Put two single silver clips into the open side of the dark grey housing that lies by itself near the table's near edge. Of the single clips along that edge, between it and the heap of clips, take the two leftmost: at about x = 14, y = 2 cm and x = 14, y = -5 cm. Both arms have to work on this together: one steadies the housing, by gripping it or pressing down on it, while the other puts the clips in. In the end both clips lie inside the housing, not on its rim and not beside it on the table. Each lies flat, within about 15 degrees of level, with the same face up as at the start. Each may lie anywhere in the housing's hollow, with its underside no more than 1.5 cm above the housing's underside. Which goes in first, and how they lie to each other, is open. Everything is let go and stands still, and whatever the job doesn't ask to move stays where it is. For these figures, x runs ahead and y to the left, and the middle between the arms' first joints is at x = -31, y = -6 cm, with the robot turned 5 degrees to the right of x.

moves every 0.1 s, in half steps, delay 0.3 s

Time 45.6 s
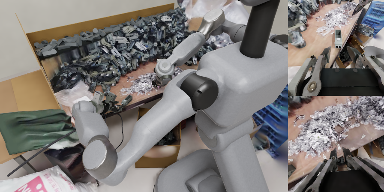C546 R523711471494587550599499514019e595607483 L469706435545559568583501445050e475635308

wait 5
R501510503500498500500 L508506509
R503518505500494500500 L511510516
R505518504 L512510515
R505514504 L508508513
R500510500 L507510511
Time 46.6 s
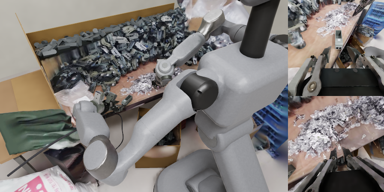C546 R522712471493586550599500515019e595607483 L470706436544558568584501445050e475637309

R499510502 L507510511
R499508502 L505510510
R500506500 L502508507
R500510500 L503508505
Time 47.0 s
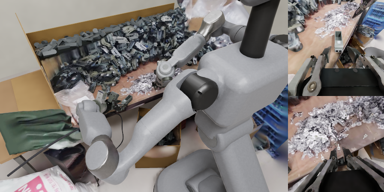C546 R523714471493587550599499516019e595608483 L473708439545558568583501445050e476640311

R498512499 L501508504
R500510500 L501504503500500500467
R498504499 L498502499500500500467
L498502499499500502475
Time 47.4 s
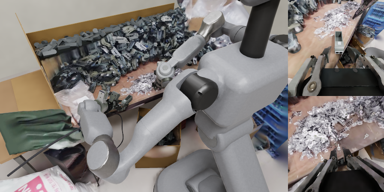C546 R523716472493587550599499516019e595609483 L474709441545558568583501445050e476641312

L498502499499500502492
L498502499500500500493
L499502497498500499493
L499502497498500499493
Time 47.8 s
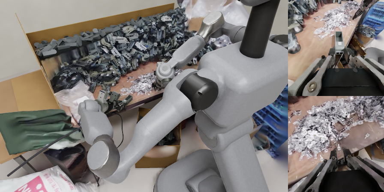C546 R523716472493586550599499516019e595610483 L474709441545558568583501445025e476642312

hold
hold
hold
hold
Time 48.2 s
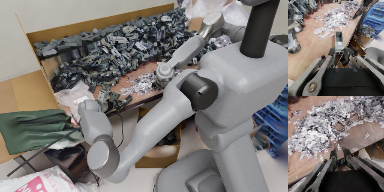C546 R523716472493586550599499516019e595610483 L474709441545558568583500445025e476642312

R500504500
R500506500
R500506500
R503506499
R503506499
R503506499
R503506499
R503506499
R503506499
R503506499
R503506499
R503506499
R503506499
R503506499
R503506499
R503506499500500500488
R503506499500500500488
R503504499500500500491
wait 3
